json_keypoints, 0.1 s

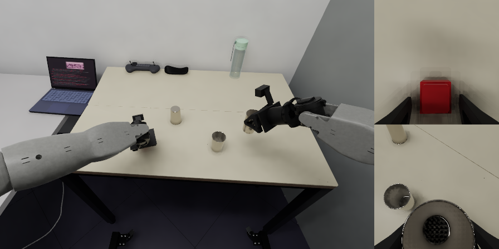R 634 -177 188, 58 41 -70, 58 -81 0, 56. L 653 246 18, 47 13 -87, 28 -96 1, 51. Camera 162 59 665, 68 0 -73, 0 -100 0
{"right": {"points": [564.9, -227.0, 272.7, 611.9, -146.4, 188.1, 656.4, -208.5, 188.2]}, "left": {"points": [596.5, 230.4, 122.8, 662.8, 211.8, 18.3, 642.9, 280.0, 17.6]}}

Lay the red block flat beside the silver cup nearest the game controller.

{"right": {"points": [564.8, -227.0, 272.5, 613.6, -149.0, 187.9, 654.4, -205.9, 187.9]}, "left": {"points": [602.1, 230.8, 124.7, 670.6, 212.6, 21.8, 650.9, 279.8, 20.6]}}
